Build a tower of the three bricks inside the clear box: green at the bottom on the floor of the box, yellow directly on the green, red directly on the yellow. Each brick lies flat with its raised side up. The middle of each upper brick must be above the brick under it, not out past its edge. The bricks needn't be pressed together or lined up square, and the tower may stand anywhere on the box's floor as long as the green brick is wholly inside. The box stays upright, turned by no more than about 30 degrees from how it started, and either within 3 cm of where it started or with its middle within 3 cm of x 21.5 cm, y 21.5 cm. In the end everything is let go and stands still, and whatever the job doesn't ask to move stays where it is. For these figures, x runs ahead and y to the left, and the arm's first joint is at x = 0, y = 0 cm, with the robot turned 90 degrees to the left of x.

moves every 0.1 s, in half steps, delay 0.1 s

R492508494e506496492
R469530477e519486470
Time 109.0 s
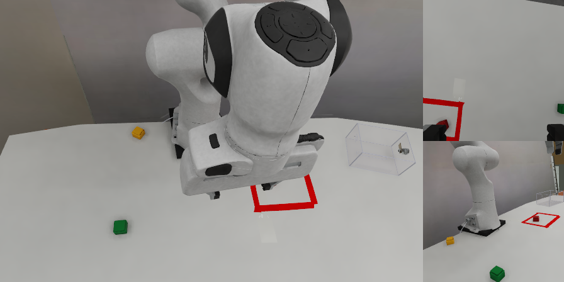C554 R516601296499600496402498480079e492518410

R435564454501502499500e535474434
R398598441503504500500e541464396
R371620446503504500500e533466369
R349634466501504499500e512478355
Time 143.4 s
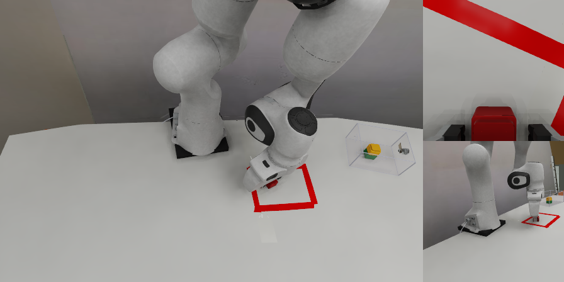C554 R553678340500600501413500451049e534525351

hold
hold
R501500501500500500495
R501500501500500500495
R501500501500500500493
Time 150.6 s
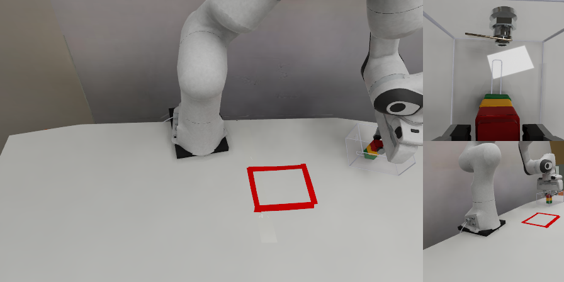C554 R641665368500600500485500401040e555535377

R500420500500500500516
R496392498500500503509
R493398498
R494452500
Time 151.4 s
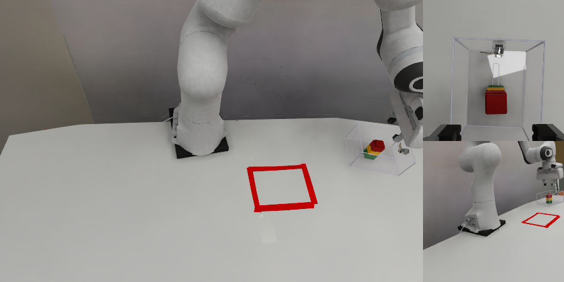C554 R642646368499600501485500401056e546527377

hold
hold
hold
hold
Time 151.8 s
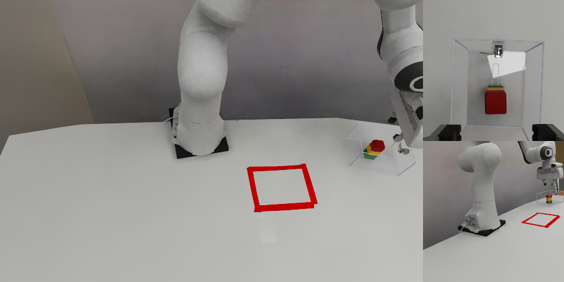C554 R641645368499600500485500401056e546527377

hold
hold
hold
hold
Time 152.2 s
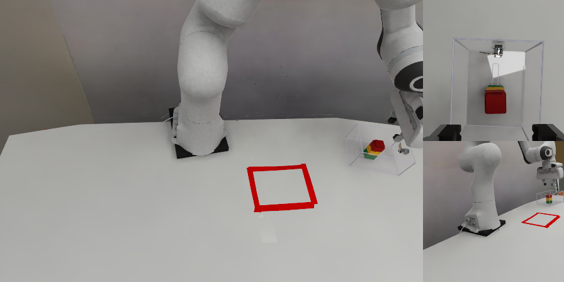C554 R641645368499600500485500401056e545527377

hold
hold
hold
hold
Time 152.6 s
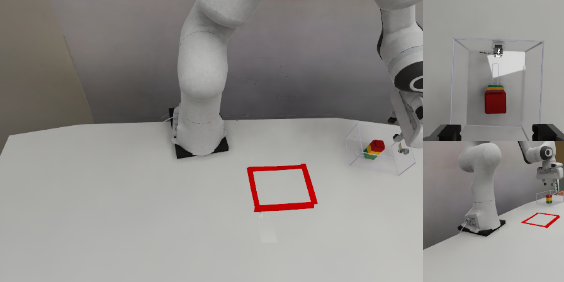C554 R641645368499600500485500401056e545527377

hold
hold
hold
hold
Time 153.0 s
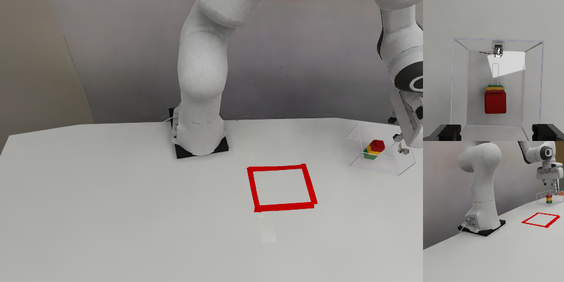C554 R641645368499600500485500401056e545527377

done
